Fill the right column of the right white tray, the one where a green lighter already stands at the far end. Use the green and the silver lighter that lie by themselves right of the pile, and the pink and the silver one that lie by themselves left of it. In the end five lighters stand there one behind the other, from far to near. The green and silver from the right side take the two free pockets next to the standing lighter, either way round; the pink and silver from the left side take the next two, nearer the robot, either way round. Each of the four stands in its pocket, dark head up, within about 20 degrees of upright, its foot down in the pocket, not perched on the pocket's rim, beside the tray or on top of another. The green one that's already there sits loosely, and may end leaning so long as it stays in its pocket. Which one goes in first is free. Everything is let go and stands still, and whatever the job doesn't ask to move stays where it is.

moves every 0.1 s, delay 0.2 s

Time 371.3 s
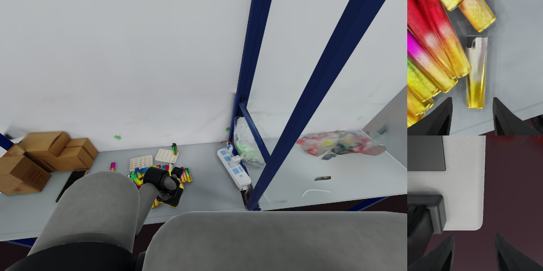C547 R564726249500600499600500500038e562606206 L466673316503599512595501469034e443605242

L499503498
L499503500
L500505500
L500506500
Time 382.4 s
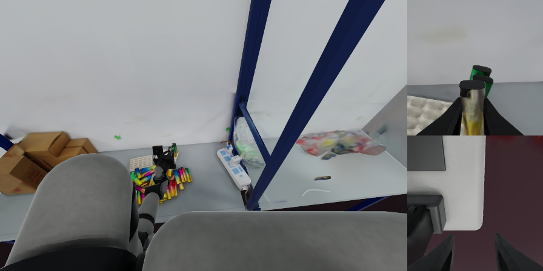C547 R564726249500600499600500500038e562606206 L456664380520516597596478484019e458607262

L499503504
L499503504
L496503501
L493503498
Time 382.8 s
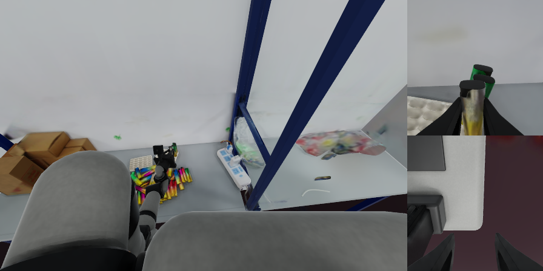C547 R564726249500600499600500500038e562606206 L457665381520515597596478484019e459607264

L492504497
L492504497499499502500
L496505496500499507500
L500505495501499510500
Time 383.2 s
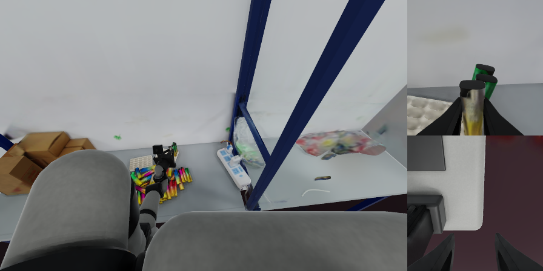C547 R564726249500600499600500500038e562606206 L456665381520515597596479483019e459606265

L501505496501499509500
L504504497501499508500
L504504498501498508500
L506504498501499508500
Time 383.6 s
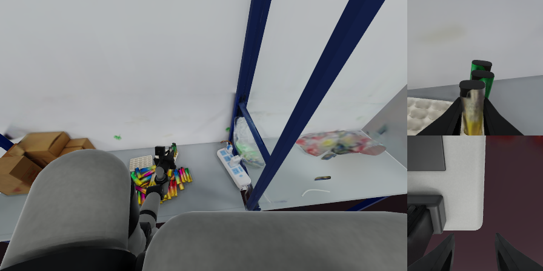C547 R564726249500600499600500500038e562606206 L456666380518516597598492483019e459606266

L505504498500499506500
L502504498
L501503498
L500502499
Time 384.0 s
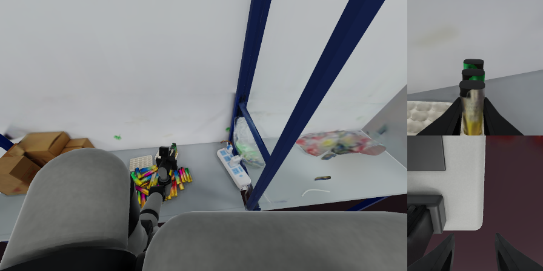C547 R564726249500600499600500500038e562606206 L458666380515516598599501484019e460606267

L500502499
L500502499
L500502499
L500502499
L500502499
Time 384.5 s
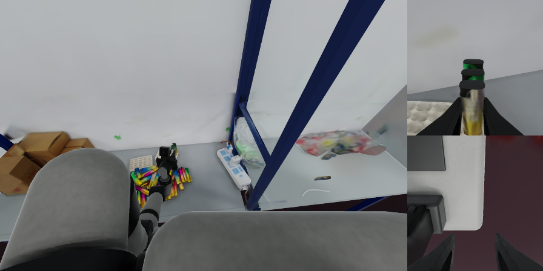C547 R564726249500600499600500500038e562606206 L458666380515515598599501485019e460606267

hold
L500501499500500500515
L499501499500500500515
L499501500500500500511
hold
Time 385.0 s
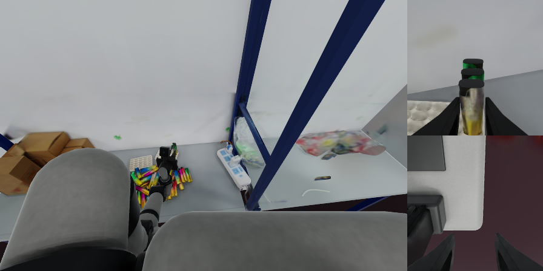C547 R564726249500600499600500500038e562606206 L458667380515516598599501485032e460606267

hold
L499498501
L499498501
L498496493
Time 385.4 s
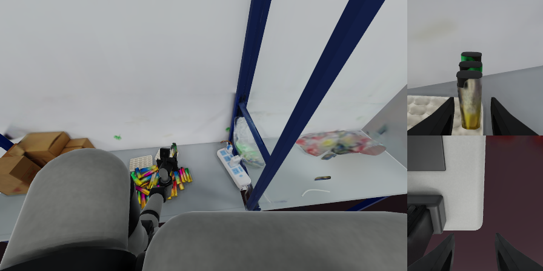C547 R564726249500600499600500500038e562606206 L458668379515517597599501485033e459607265

L497495486
L493495477495499500500
L490499470489499501500
L484493464486498502500
L476493459483497503500
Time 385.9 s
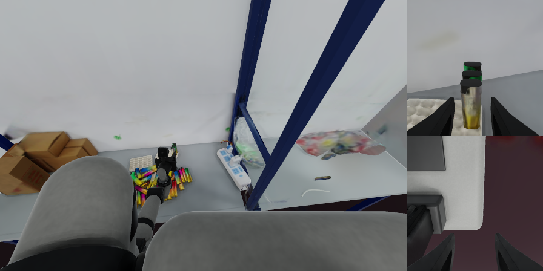C547 R564726249500600499600500500038e562606206 L457662374515520597599500485033e453607254

L473492453481496503507
L469497449479496503507
L471499447478496503508
L472498448478496503500e485486464
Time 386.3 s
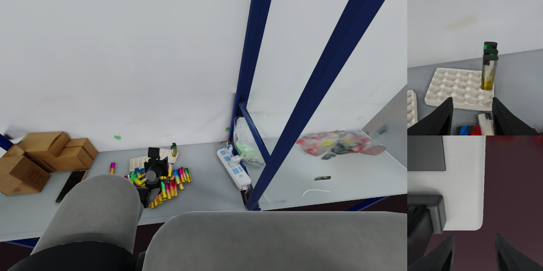C547 R564726249500600499600500500038e562606206 L447657358509543590600499491039e442604236

L474500449478496502506e494490468
L475503449479495500500
L476507448479496499506
L473507449479496500500
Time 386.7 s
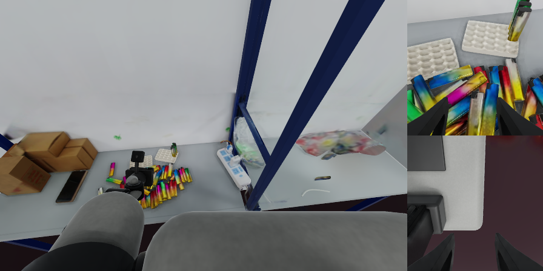C547 R564726249500600499600500500038e562606206 L434655339502567574600500498046e435599223

L475509450478496499506
L476510451479496499500e502498491
L475512452479496499506e502499493
L476514452480495498500
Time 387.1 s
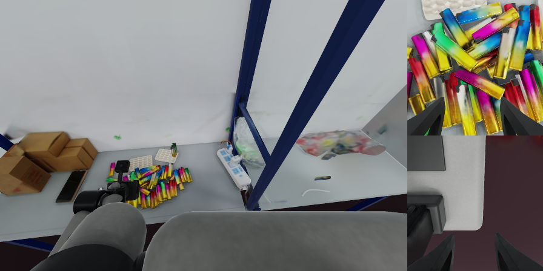C547 R564726249500600499600500500038e562606206 L421658318497587548600501505053e434596217

L478513458482495497505
L480512462484496497500
L486508473489498498500
L491506481492499499500
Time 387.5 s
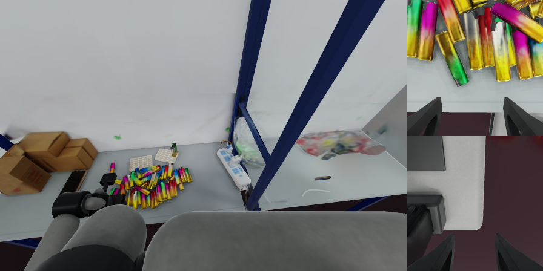C547 R564726249500600499600500500038e562606206 L412662303497596529599500511058e433594216

L498505489495500499500
L500503495
L502501497
L501501498
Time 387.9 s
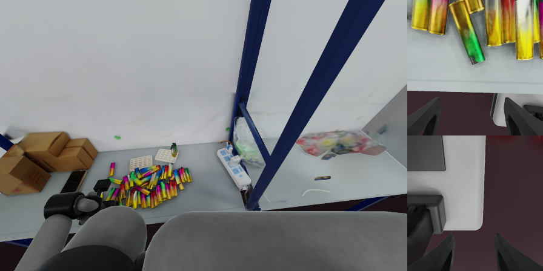C547 R564726249500600499600500500038e562606206 L409663299496597523599501512058e431593216

L502501498
L502501498
L501501498
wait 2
B502504498
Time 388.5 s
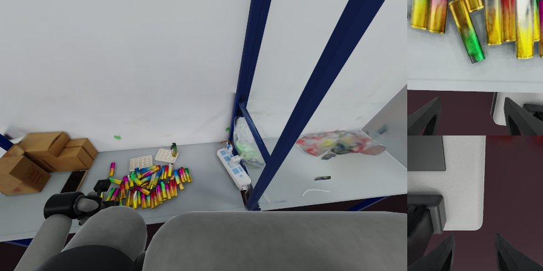C547 R564726249500600499600500500038e562606206 L410663299496597522599501512058e431593217

B504508496
B506513494
B507516494
B507518493
B506518493
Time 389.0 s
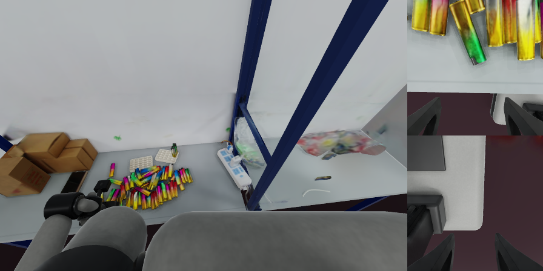C546 R565727251500600499600500500038e563607208 L410664300497597522599501512058e431594218

B506518493
B506518494
B506518494
B507518493
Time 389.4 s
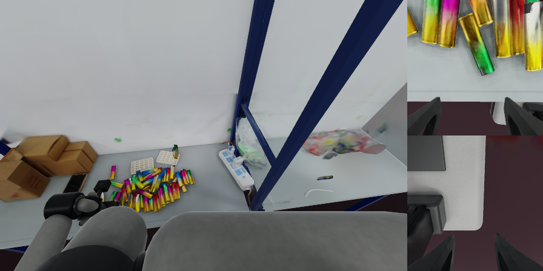C545 R566724251500600499600500499038e563604208 L412661303497597522599501511058e432591220

B507518493
B507518494
B507519494
B506519494
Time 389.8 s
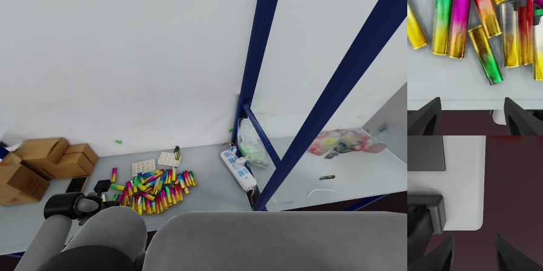C546 R564724251500600499600500499038e562604208 L410662302497597522599501511058e431591219

B506519493
B506518493
B507518493
B507518493
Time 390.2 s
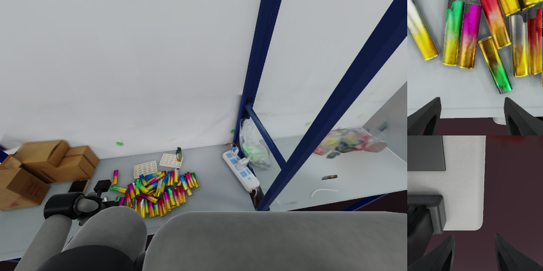C546 R563725251500600499600500499038e561605208 L409663301497597522599501512058e430592219

B507518494
B506518494
B506518493
B506518493
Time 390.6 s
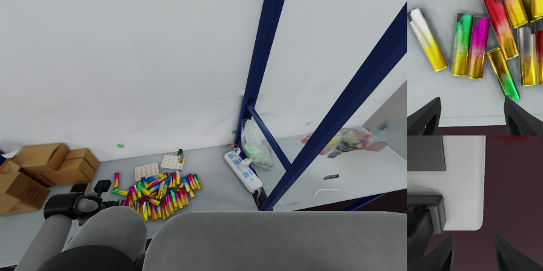C546 R565724252500600499600500500038e563604209 L411662301497597522599501513058e432591219

B507518493
B507518494
B507518494
B506519494
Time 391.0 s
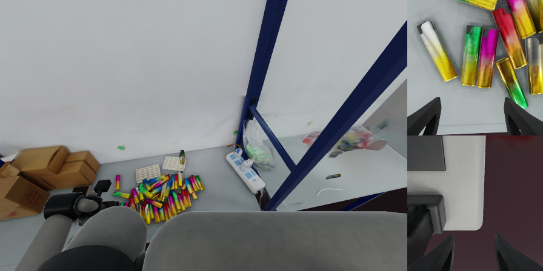C546 R558723252500600499600500500038e556603209 L403660302497597522599501512058e425590219

B506519494
B506519493
B506518493
B507518493
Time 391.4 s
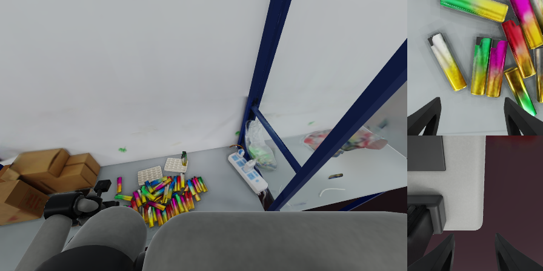C546 R565724252500600499600500501038e563604210 L410661301497597522599501513058e432591219

B507518493
B507518494
B506518494
B506518494
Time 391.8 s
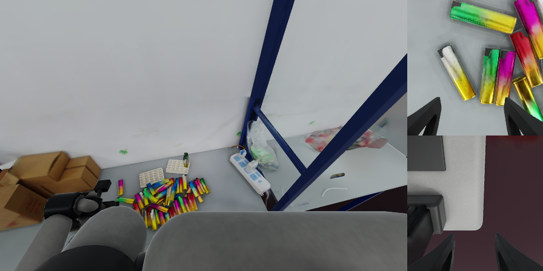C546 R563725251500600499600500500038e561605208 L409663301497597522599501512058e430592218

B506518493
B505514495
B503509497
B502505499
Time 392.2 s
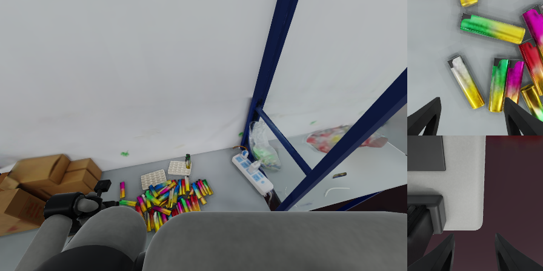C545 R564722251500600499600500500038e562602208 L409660301497597522599501512058e431589218

hold
hold
hold
L499503500497500499500
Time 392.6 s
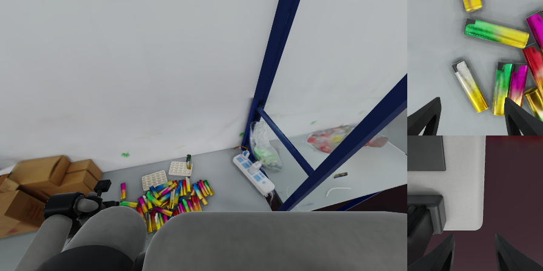C546 R564723251500600499600500500038e562603209 L409661301497597522599501512058e431590219

L499506500494499499500
L499506503494499499500
L497504505495500500500
L495505502494500500496
L495505501493499500500
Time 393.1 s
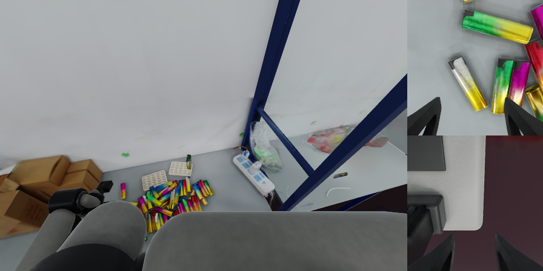C546 R564723251500600499600500500038e562603209 L410664300500599513599499513058e429591224

L495505502493499501500
L496504504494500501500
L496505503494500500500e491496517
L493505502494499501500e491495518
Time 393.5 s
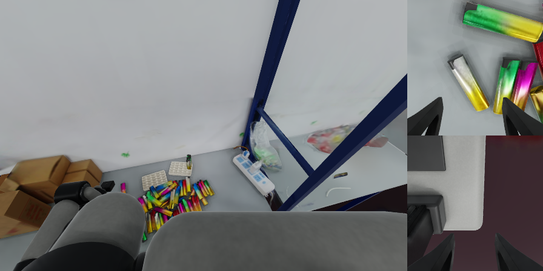C546 R564723251500600499600500500038e562603209 L410667300502600503599498514054e427590230

L494505503494499501500
L495504503494500500500
L496504503494500500495
L495504503494500500495
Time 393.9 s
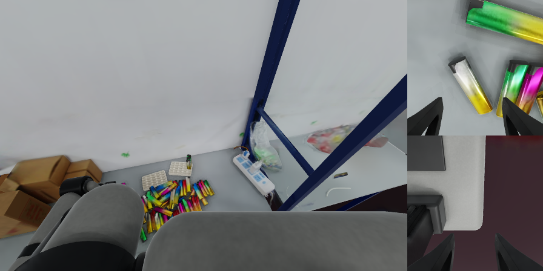C546 R564723251500600499600500500038e562603209 L409670300503600494599498516054e425589237

L496505503494500500500
L496505503494500500500
L496505503497500501500
L497505504
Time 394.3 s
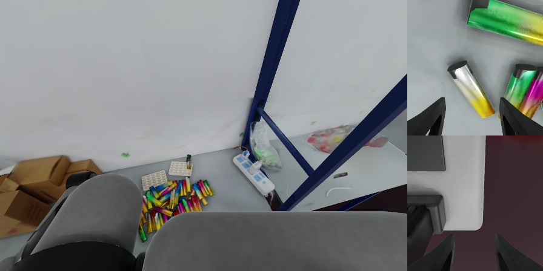C546 R564723251500600499600500500038e562603209 L408672299504599484599499516049e424588243

L499506503
L500508502
L499507503
L499505503
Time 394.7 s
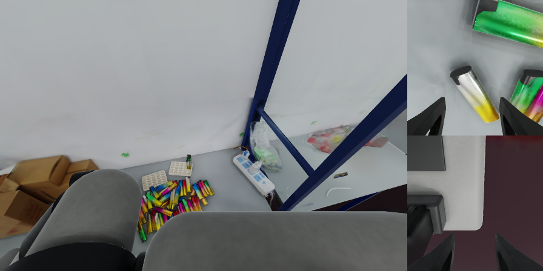C546 R564723251500600499600500500038e562603209 L407674299503598483599500516049e423587246

L500505503e496496504
L500505503e496495505
L497503502
L495502503
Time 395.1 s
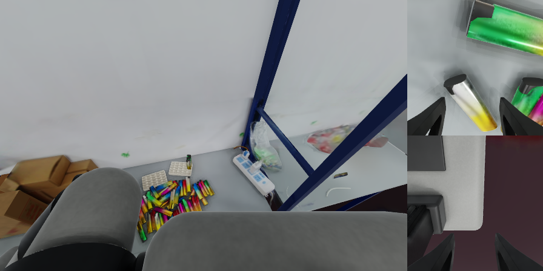C546 R564723251500600499600500500038e562603209 L409677299505598483599498516049e423587247

L497504504
L498506502
L498504502
L500500500500500500500
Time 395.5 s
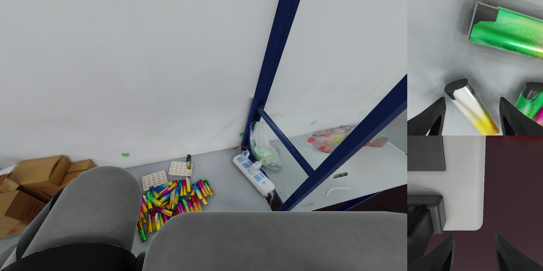C546 R564723251500600499600500500038e562603209 L408678300504598482599499516049e422586248

L500500500
L501500499
hold
hold
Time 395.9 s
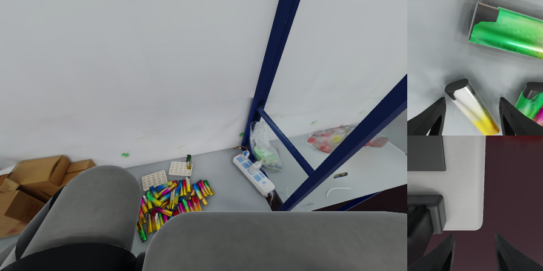C546 R564723251500600499600500500038e562603209 L408678299504598482599499516049e422586248

hold
hold
L500500500500500500495
L500500501500500500495
L500500501500500500492
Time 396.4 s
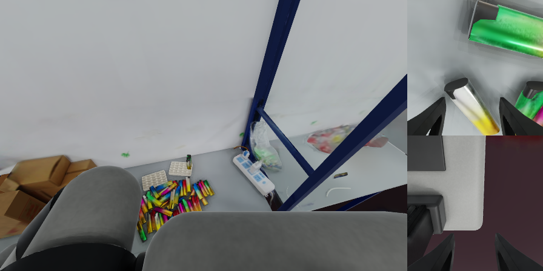C546 R564723251500600499600500500038e562603209 L408678299504598483599499516047e422586248

L500500501500500500492
L499500501500500500492
L499500500500500500492
L500500500500500500492
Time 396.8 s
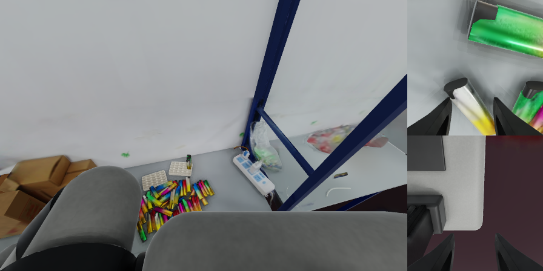C546 R564723251500600499600500500038e562603209 L408678299504598483599499516035e422586248

L500500500500500500492
L500500500500500500492
L500500500500500500492
L500500500500500500492
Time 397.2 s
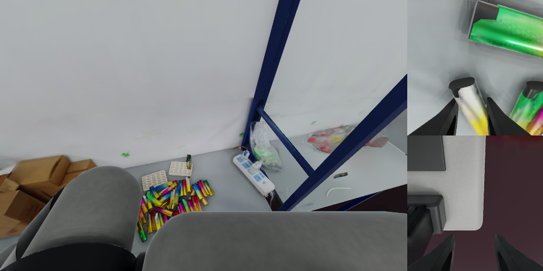C546 R564723251500600499600500500038e562603209 L408678299504598483599499516023e422586248

L500500500500500500492
L500500500500500500492
L500500500500500500495
L500501500500500500495
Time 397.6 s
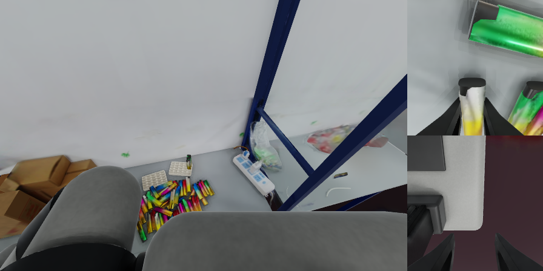C546 R564723251500600499600500500038e562603209 L408678299504598483599499516019e422586248

L503491502504500500506
L506481505509500499500
L514477508513501499500
L522480508515501499500
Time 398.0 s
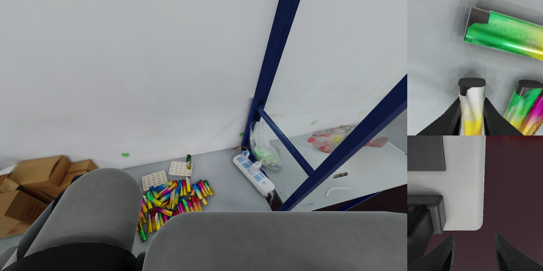C546 R564723251500600499600500500038e562603209 L409672303505600493599496516019e424588242

L532482514518500498500
L537483519520500497500
L539484522521500497500
L537484524522499498500e529517475
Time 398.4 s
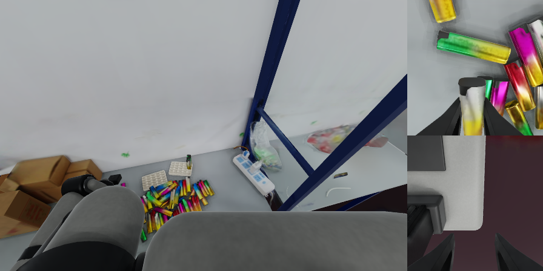C546 R564723251500600499600500500038e562603209 L419664309507599515599491513019e428591231

L538486526522499498500e531518478
L540489527522499497500
L541491528521500497500
L540493526521500498500
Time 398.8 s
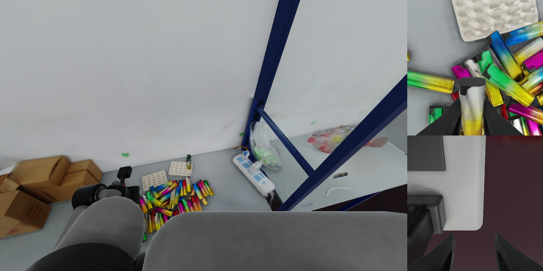C546 R564723251500600499600500500038e562603209 L434657320508589545599486510019e438597222

L539493528522500498500e526511489
L540495528522500498500e527511492
L541497529522499497500
L540498529522499498500
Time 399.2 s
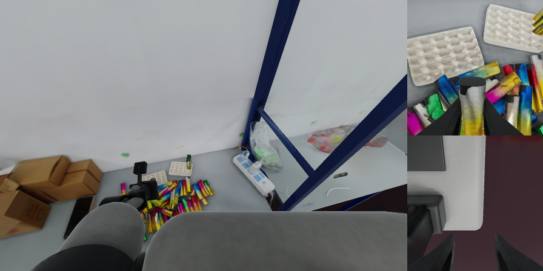C546 R564723251500600499600500500038e562603209 L451655332511571570598482504019e446600218

L539501529521500498500
L540500531522501498500
L533499530520500498500
L530500526517500498500
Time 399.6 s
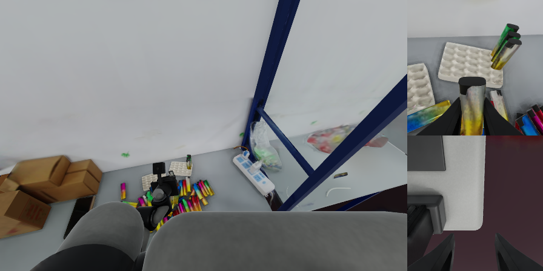C546 R564723251500600499600500500038e562603209 L468656343512546588598479497019e454604220

L521499520512500499500
L515498515509500499500e518507511
L507499512505500500500e514505509
L503503510
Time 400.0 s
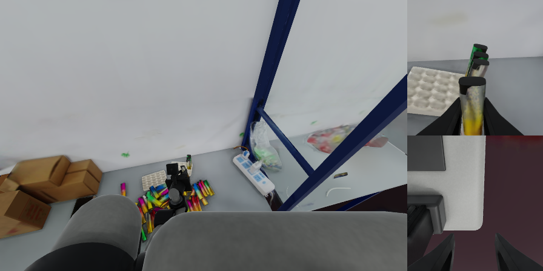C546 R564723251500600499600500500038e562603209 L477656350513530594597478493019e461607226

L501502508
L501501507
L501500504
L501499503
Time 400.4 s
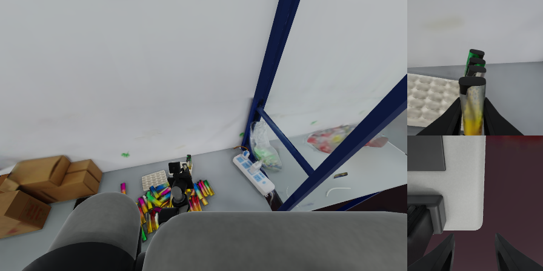C546 R564723251500600499600500500038e562603209 L478658352513530595597478494019e464609228

L501498502
L501498502
L501498502
L500498502
L500498501
hold
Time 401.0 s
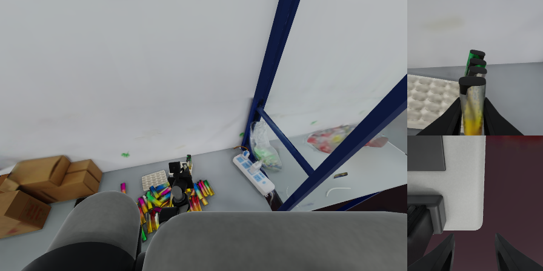C546 R564723251500600499600500500038e562603209 L478658353513529595597478493019e464609229

hold
L499502509505497499500
L498504517510495499500
L500508514508497499500
L501507509505499500500
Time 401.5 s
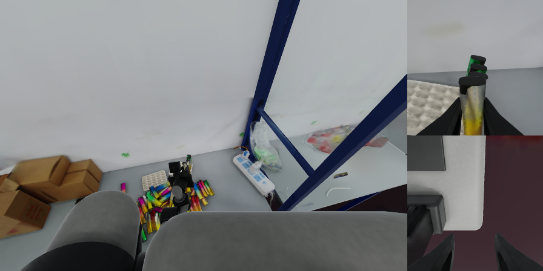C546 R564723251500600499600500500038e562603209 L477659356510522597597478495019e466609231

L499507505
L498507503
L498504502
L498504502
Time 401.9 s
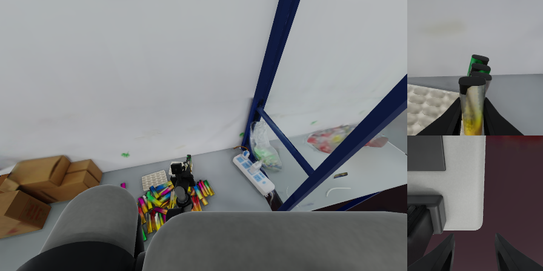C546 R564723251500600499600500500038e562603209 L478662358509518598597478495019e469610237

L498503503
L499503504
L498503503
L498504503
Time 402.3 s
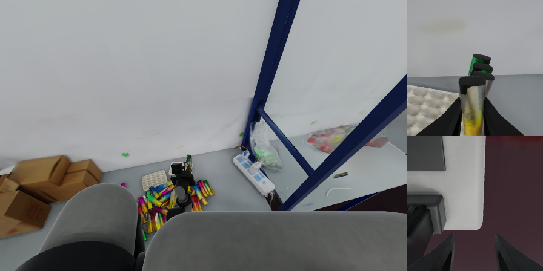C546 R564723251500600499600500500038e562603209 L478663359509518598597478495019e470610238

L494503501
L492502500
L491502498
L492502497500499501500
